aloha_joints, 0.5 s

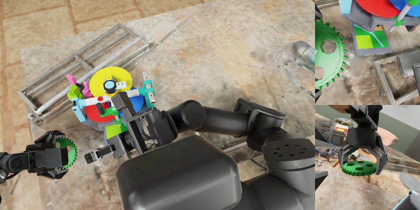R joints -39 -32 55 -130 -127 28 -47, 278 134 240, 12 88 -47, 42 -47 -78, 40. L joints 120 86 106 -138 15 15 -42, 351 228 167, 29 -48 -83, -88 20 -43, 100. Camera 12 44 877, 48 -18 -86, -35 -94 0
[2.088, 1.506, 1.857, -2.403, 0.256, 0.264, -0.732, 0.94, -0.685, -0.559, 0.964, -2.275, -2.212, 0.493, -0.820, 0.38]

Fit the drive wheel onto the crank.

[2.065, 1.489, 1.884, -2.406, 0.149, -0.015, -0.764, 0.55, -0.685, -0.559, 0.964, -2.273, -2.211, 0.493, -0.820, 0.38]
